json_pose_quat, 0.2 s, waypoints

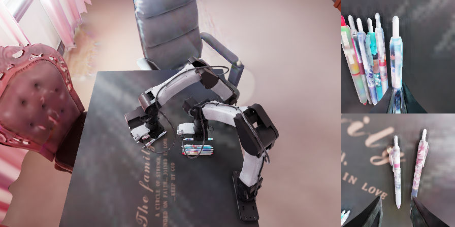R 387 -40 69, -1 -1 -100, 60 -80 0, 37. L 174 -25 42, -1 1 -100, 0 -100 -1, 9. Camera 316 455 948, -1 -57 -82, -100 2 0
{"right": {"position": [0.387, -0.040, 0.069], "rotation": [0.001, 0.948, 0.317, -0.007], "gripper": 0.037}, "left": {"position": [0.174, -0.025, 0.042], "rotation": [0.004, -1.000, 0.001, 0.006], "gripper": 0.009}}

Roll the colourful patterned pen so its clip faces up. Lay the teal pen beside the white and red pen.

{"right": {"position": [0.381, -0.046, 0.062], "rotation": [0.000, 0.948, 0.318, -0.005], "gripper": 0.038}, "left": {"position": [0.175, -0.025, 0.035], "gripper": 0.004}}
